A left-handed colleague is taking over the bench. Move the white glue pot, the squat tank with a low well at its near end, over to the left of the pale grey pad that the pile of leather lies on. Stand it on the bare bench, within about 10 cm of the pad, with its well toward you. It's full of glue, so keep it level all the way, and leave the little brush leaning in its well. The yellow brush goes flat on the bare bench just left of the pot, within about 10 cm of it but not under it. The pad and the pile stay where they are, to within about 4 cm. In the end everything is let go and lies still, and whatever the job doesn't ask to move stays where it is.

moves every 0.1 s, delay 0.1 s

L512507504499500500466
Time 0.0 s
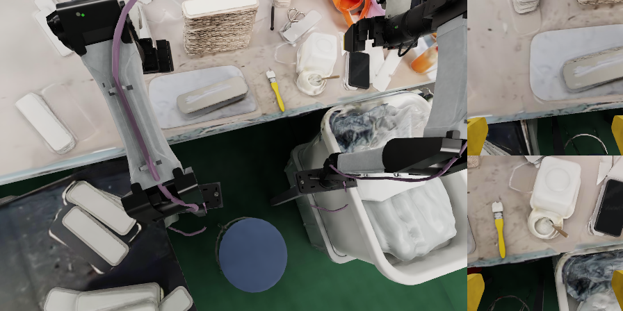C572 R591614364493587549599499516094 L454616340492588546598499518095

L525515507498499500466
L535521509498499499482
L536520509499497500500
L532516510500494500500
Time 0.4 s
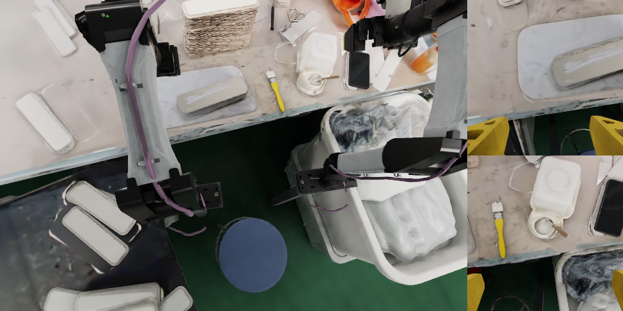C572 R591614364493587549599499516094 L463622342495591542599499514061

L521509508502493501500
L521511508501493500500
L524514509500493500500
L531518510499494500500
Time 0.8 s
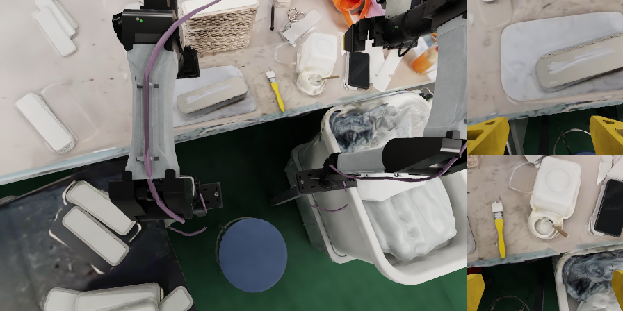C572 R591614364493587549599499516094 L472627345494591541599499516061

L524515508499495500500
L522517509499494500500
L524518510499494500500
L531522511499495501500
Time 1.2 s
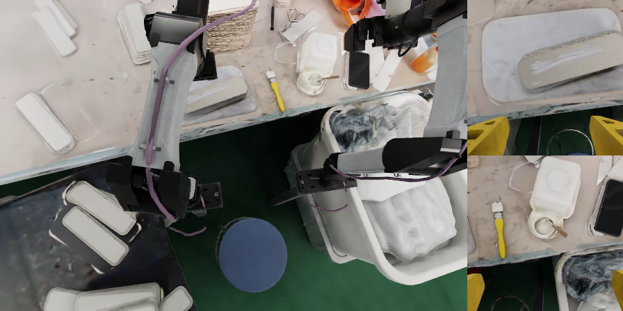C572 R591614364493587549599499516094 L482632348494592540599499517061

L524518509498495501500
L523517509499494501500
L524517510499494500500
L531521511499495501500
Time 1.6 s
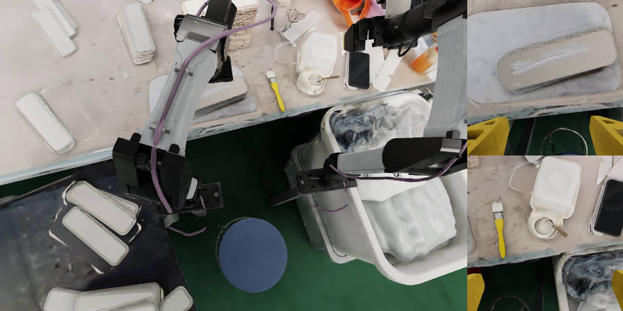C572 R591614364493587549599499516094 L492638351494592538598499519061

L524518508498496501500
L523518508498496501500
L524518509499495501500
L531521511498495501500
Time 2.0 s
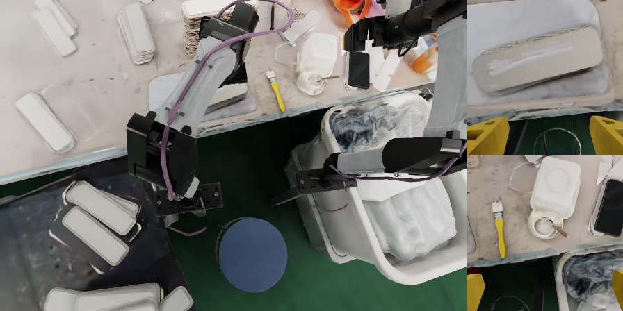C572 R591614364493587549599499516094 L501645353494593535598499520061

L526515509499497500500
L526512511500496500500
L528509512501496500500
L535513514501496500500
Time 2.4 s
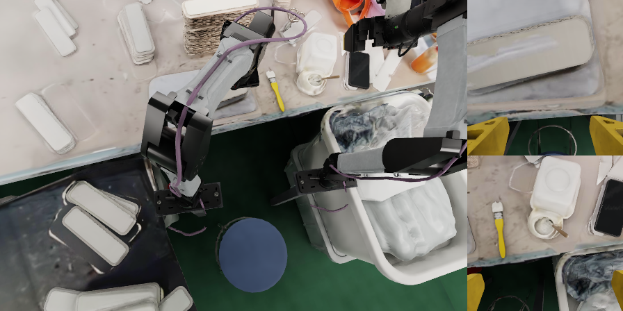C572 R591614364493587549599499516094 L510652356493595531598500521061

L527512510
L525513510500496500500
L527511511500496500500
L534515514499496500500
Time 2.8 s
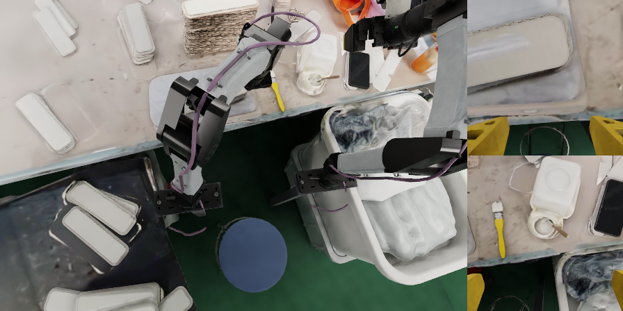C572 R591614364493587549599499516094 L520658359493595530597500523061

L528513509
L526514508499497501500
L527513508499497501500
L534516511499497501500
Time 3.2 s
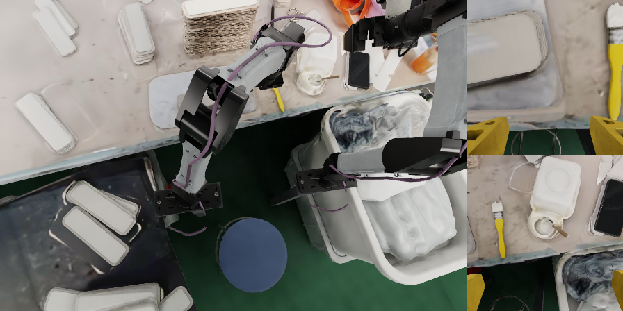C572 R591614364493587549599499516094 L530663362494596529597499524061

L526514507498498502500
L524516505497498502500
L523515505497497502500
L524514505497498502500
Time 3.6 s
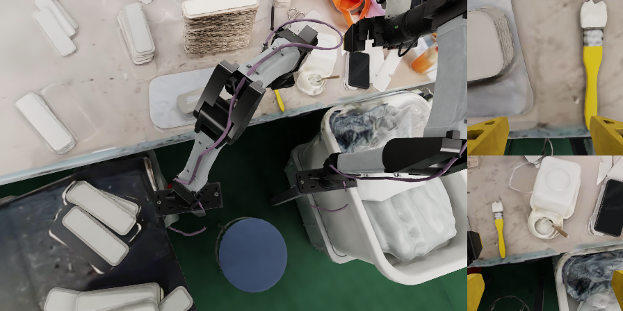C572 R591614364493587549599499516094 L541668366494596528597498525061

L521515501496498502500
L515514498496498503500
L512511498496498503500
L510509497496499503500
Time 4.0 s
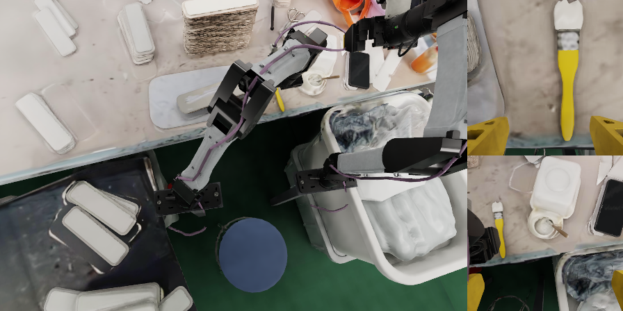C572 R591614364493587549599499516094 L548673369495596528596498526061

L508508496496499503500
L505508495496499503500
L503506494496499503500
L503507494496499503500
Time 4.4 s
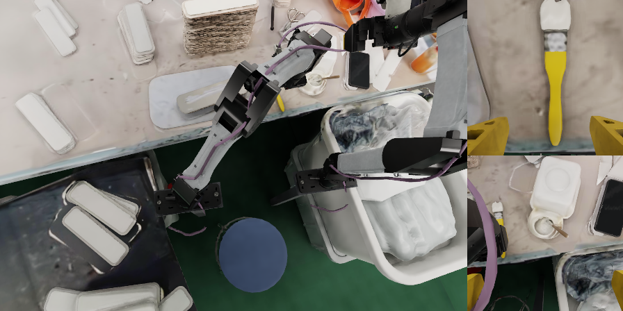C572 R591614364493587549599499516094 L552674370495596527596498527061

L504507494496500503500
L503506494496500503500
L502507493496500503500
L501506493496500503500
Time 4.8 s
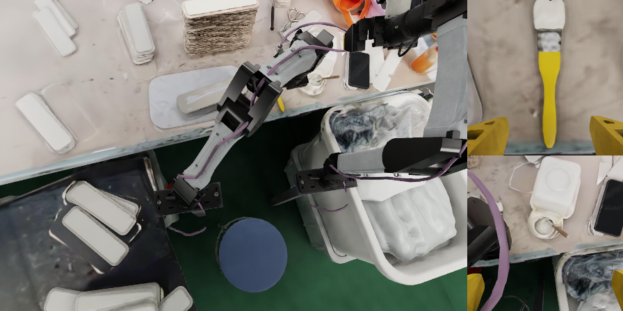C572 R591614364493587549599499516094 L553675371495596527596498527061

L501505493497500503500
L500505493497500503500
L499504493497500503500
L498504494497500503500
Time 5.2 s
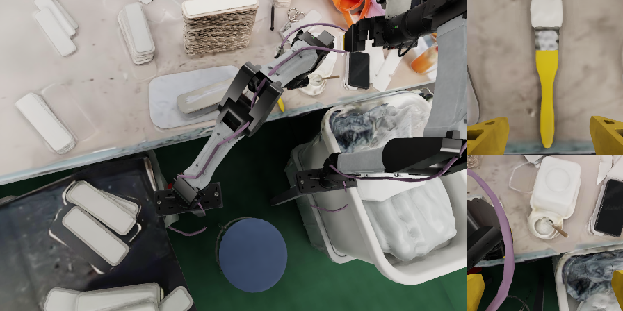C572 R591614364493587549599499516094 L554676371495596526596498527061

L498504494497500503500
L498504494497500503500
L498504494497500503500
L498504494497500503500
L498504494497500503500
L498503495498500502500
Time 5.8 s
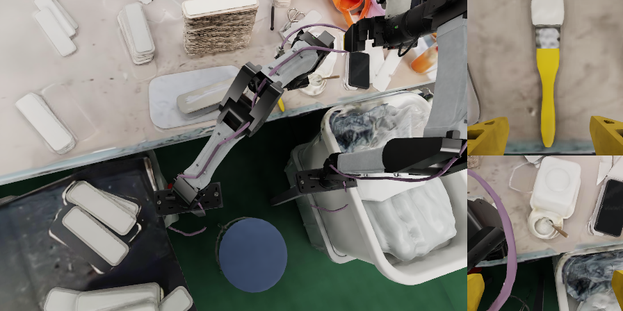C572 R591614364493587549599499516094 L554677370493597525596499528061

L499501497
hold
hold
L498511505500501501481
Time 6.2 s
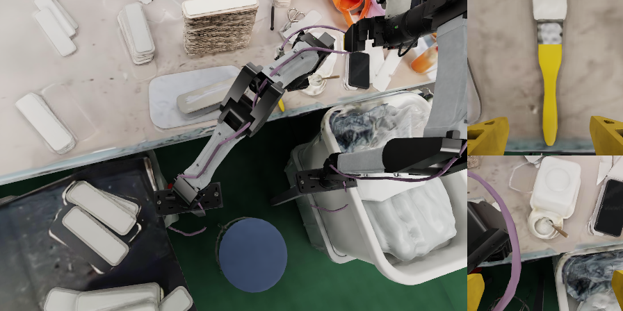C572 R591614364493587549599499516094 L554677369493597524596501527061

L498520511500501501481
L498522512500501500490
L499524512
L498520512501502499500
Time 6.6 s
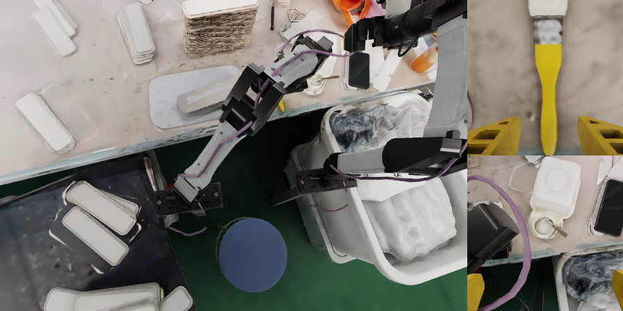C572 R591614364493587549599499516094 L555682370492597523596502527043

L497519511
L496519508
L496518506
L496516504
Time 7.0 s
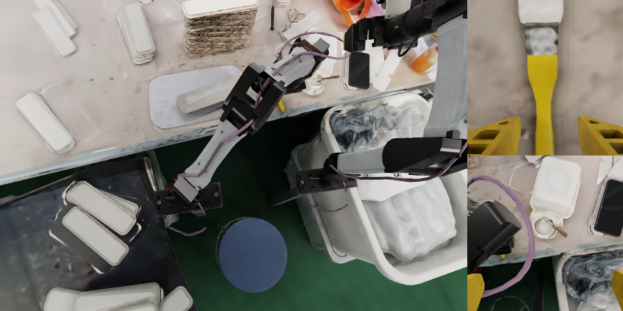C572 R591614364493587549599499516094 L555686372493597524597501526043

L496515504
L496514504
L496515504
L495515503
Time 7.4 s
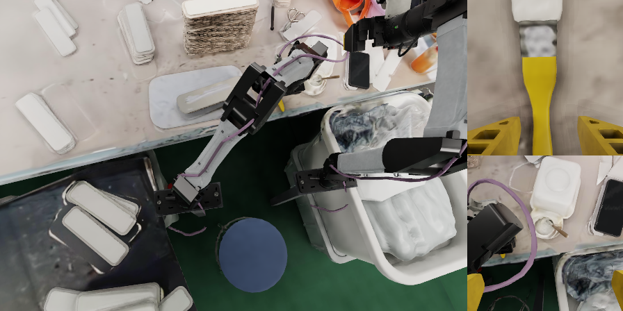C572 R591614364493587549599499516094 L555688373493597524597500526043

L495513503
L494510503
L495508503
L494507503
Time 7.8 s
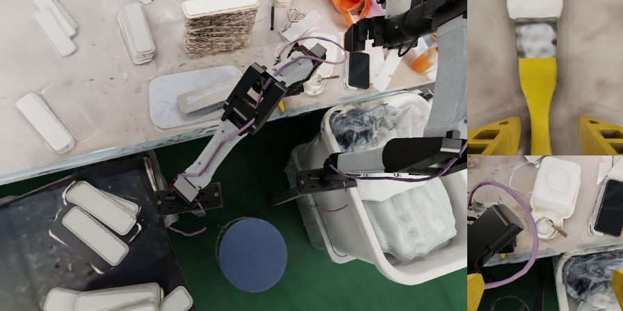C572 R591614364493587549599499516094 L555690373493597524597500526043

L494507502
L494507502
L494507502
L494506502
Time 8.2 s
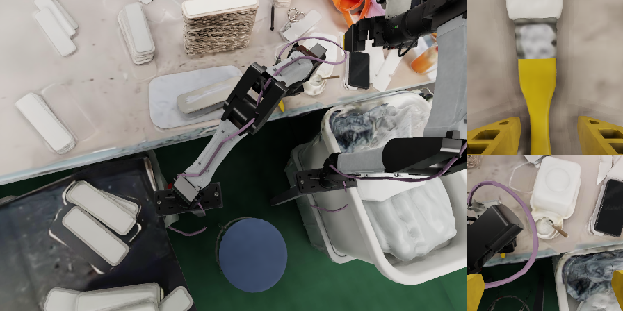C572 R591614364493587549599499516094 L555690373493597525597500526043

L494506502
L495506502
L494506502
L494506502
L494506502
L494506502
L494506502
L495504502
L497503502
L497503502
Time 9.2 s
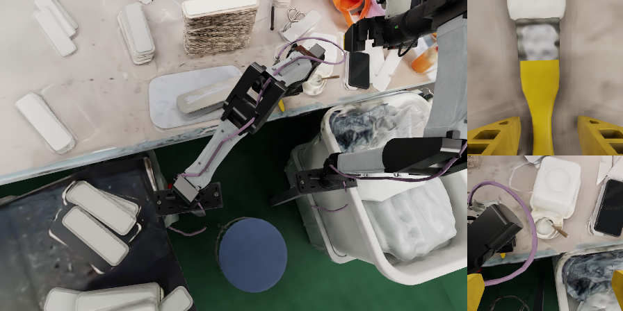C572 R591614364493587549599499516094 L555691373493597524597501525043

L497502502500500501460
L497500502500499501460
L496500501499499501480
L497500500499500501485
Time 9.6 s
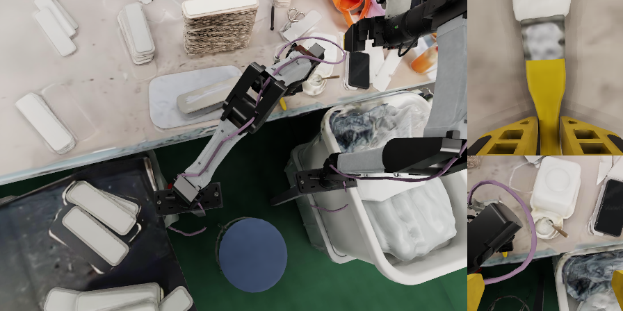C572 R591614364493587549599499516094 L555691373494597524597500525017

L497485500499500501485
L497470500499500501485
L497470500
L489464499
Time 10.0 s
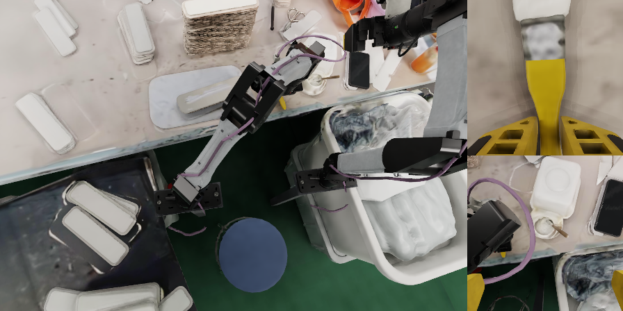C572 R591614364493587549599499516094 L554688374493597524597501525017

L478463495
L470454494
L463455495
L460462495503500498490
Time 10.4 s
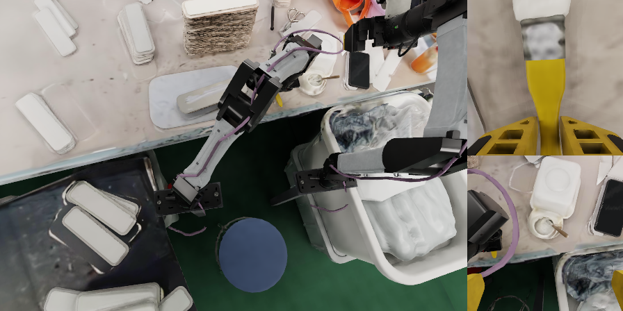C572 R591614364493587549599499516094 L547683373491597521597504526017

L457474493503500498490
L471481497504501497490
L474483500505502497490
L473482502506502496490
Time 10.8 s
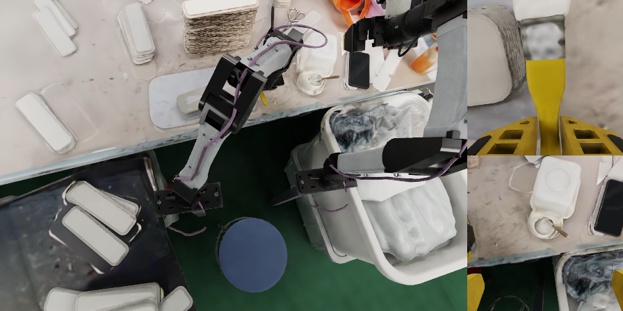C572 R591614364493587549599499516094 L533679369489598519596506527017

L466481500505502496490
L473480503506501496490
R499504501499497499460 L473480504506502496490
R498507501498494498460 L473482502506502496490
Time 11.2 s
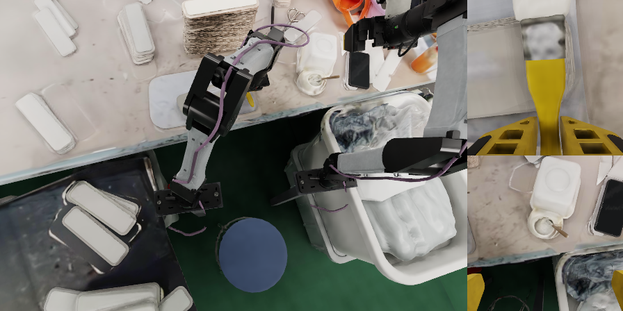C572 R591614364493587549599499516085 L521679368489598519596505528017

R498511501497492497460 L466484499505502497490
R498511501497492498476 L473483502505502497490
R497514502497490497486 L472483503506502497490
R495516502496487497500 L471484502506503497490
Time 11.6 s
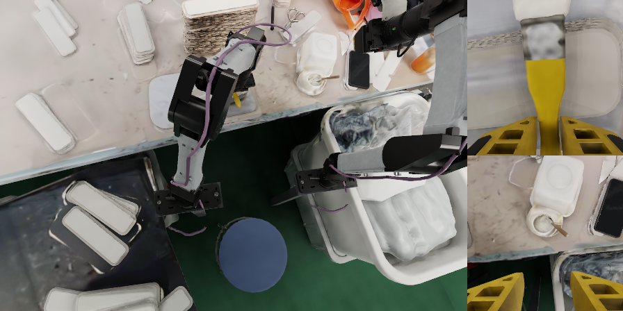C572 R591616365493588546598497520033 L509678366490598519596504528017

R493519503495484496500 L465485498505503498490
R494515502496486497500 L472484502506502498490
R493515502496485497500 L472484503506502498490
R492516501497484497500 L471485502506503498490
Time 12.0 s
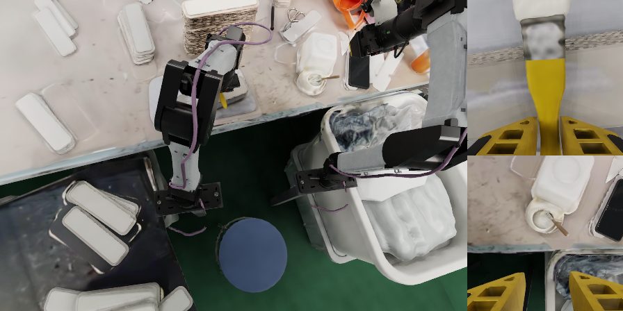C572 R591621365493591541595494531032 L497678365490598519596504529017

R491519502496483497500 L465486499505503498490
R491516501496485498500 L471486501505502498490
R491515502496484498500 L471486502505503498490
R491516501496484497500 L471487501506504498490
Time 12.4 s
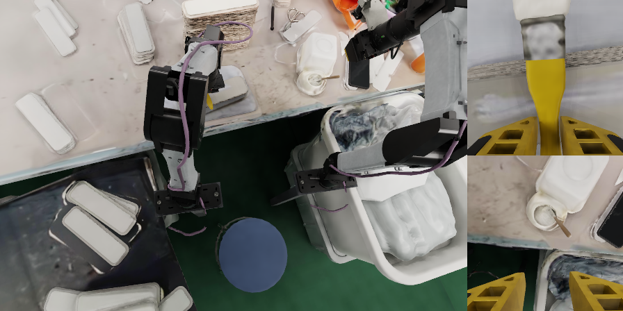C572 R590625366491592537590492542032 L485677363491598519595503530017

R490519501495482497500 L465487499505504499490
R490517500495485498500 L471486501505503499490
R491516500495485498500 L471486503506503499490
R491517500495484497500 L470487501506504499490
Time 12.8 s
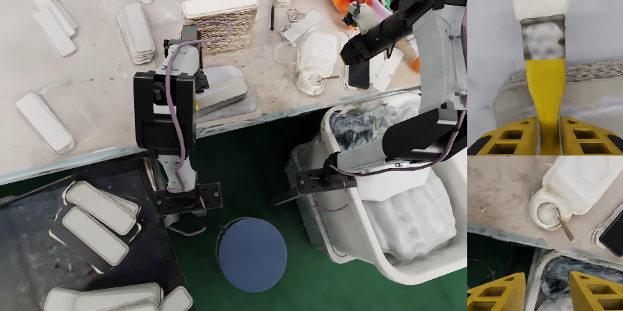C572 R589630367490594532584490554032 L474677361491598519595503530017

R490520499495482497500 L464487499505504499490
R492517499495485498500 L470486501506503500490
R493517499495485497500 L471486502506504500490
R492517499495484497500 L470487502506504500490
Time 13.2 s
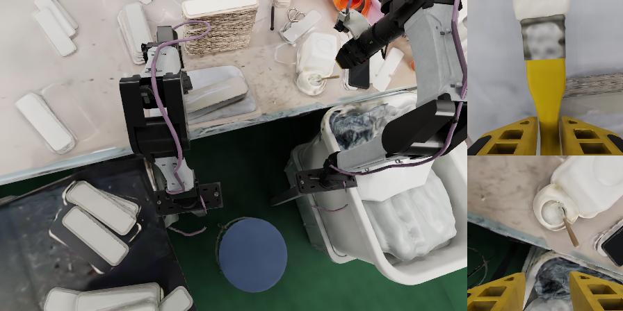C572 R588634368490596527575490565032 L461677359492598518595502531017

R491520499494483496500 L464487501505504500490
R493517498494486497500 L470487502505503500490
R495517498494485496500 L470487503505504500490
R495518497494485496500 L469487506506504500490
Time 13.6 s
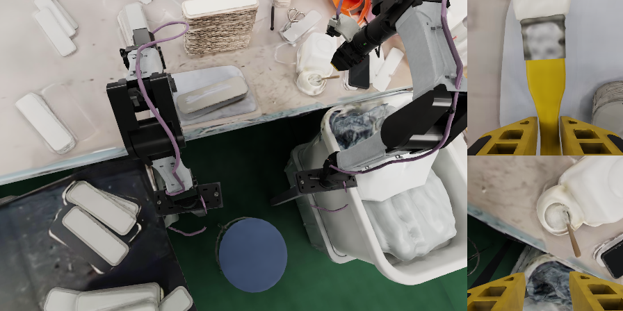C572 R586639369489597522566490574032 L450677357492598518595502531017

R494520497494483495500 L462487506506504500490
R495518497494486496500 L468488507505503501490
R496518498494485496500 L468489507505504501490
R497518498494485496500 L467490507504504500490
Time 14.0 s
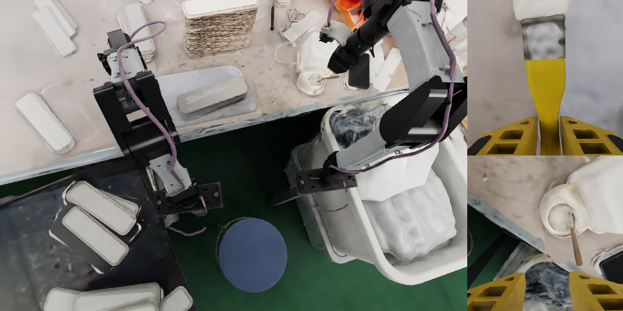C572 R585643370491598518556491582032 L438677355492598520595501532017

R496521498493483495500 L461489506504504500490
R496518496494485496500 L467490505504503500490
R496518497493485496500 L469490503504503500490
R497518497493485496500 L469490503503504500490
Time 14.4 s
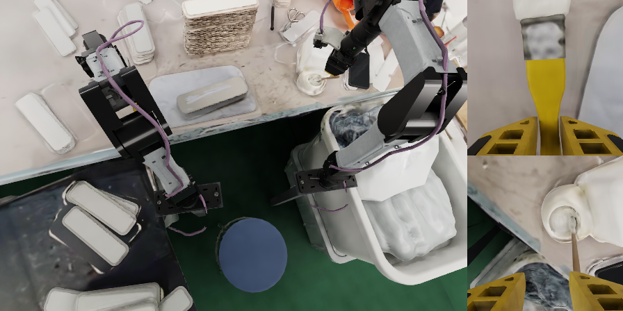C572 R585648371493599513544492589032 L426677354492598521595501532017

R497520498493483495500 L462490504503504500490
R498516498494486496500 L468490504503503500490
R498514498494486496500 L468491502503503500490
R499514497494486496500 L468491502503504500490
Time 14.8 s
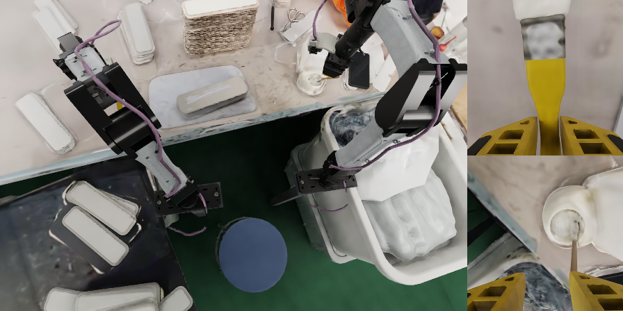C572 R585652373496600508533494594032 L414677353492598521595501531017

R499516498493485496500 L462491502503503500490
R499512498494488497500 L468491502503503500490
R499510497495489497500 L469491502503503500490
R499507498496490498500 L468491502503503499490
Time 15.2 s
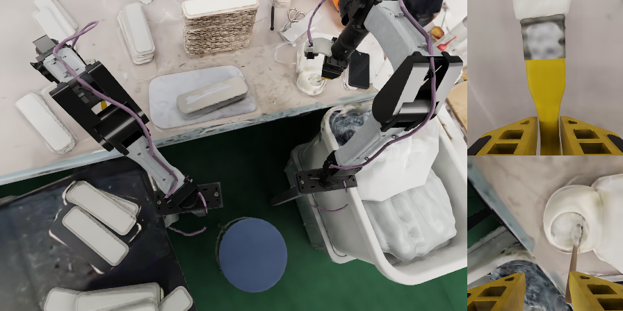C572 R585657374498600503522497597032 L403677351492597521595501531017

R499506498496490498500 L462491502503503499490
R498506498496492498500 L471492501503502499490
R499508499496494499500 L476498500502502499490
R499508501497495499500 L482503502502503499490
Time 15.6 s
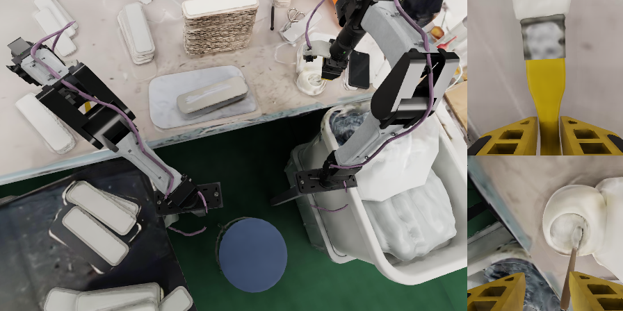C572 R585659374500600502516498599032 L390677350492597521595501532017

R500508501497496499500 L481505505503503499490
R501508501497497499500 L485507505503503500490
R501507500497498500500 L488505504503502500490
R501506499497498500500 L491503507504502501490
